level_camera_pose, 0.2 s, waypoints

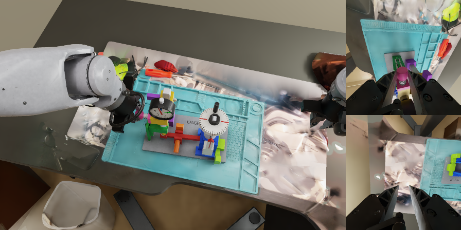R 367 621 306, 1 100 2, -99 1 16, 21. L -87 650 353, 30 94 15, 17 -21 96, 22. Camera 790, 0 88 48, 100 0 0
R592655326501600502401501516021 L478663338530594515517479596022

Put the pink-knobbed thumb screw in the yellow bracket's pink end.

R592655326501600502401501516023 L478662338533589530516463592000
